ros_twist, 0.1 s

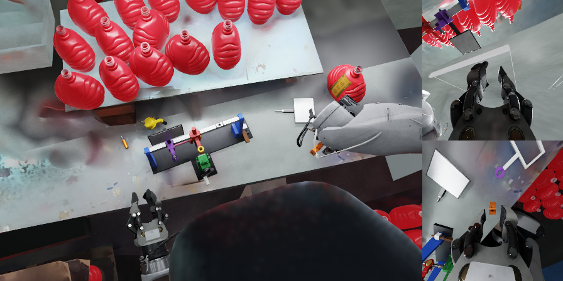R 385 -376 78, 12 -23 -96, -87 -50 1, 32. L 334 162 235, 99 0 14, -5 94 35, 20. Camera 163 35 1042, 31 -8 -95, -26 -97 0

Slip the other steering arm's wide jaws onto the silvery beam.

right_twist: {linear: {x: 0.005, y: 0.002, z: -0.028}, angular: {x: 0.04, y: -0.01, z: 0.00}}
right_gripper: {position: 0.033}
left_twist: {linear: {x: 0.000, y: 0.000, z: 0.000}, angular: {x: 0.00, y: 0.00, z: 0.00}}
left_gripper: {position: 0.021}
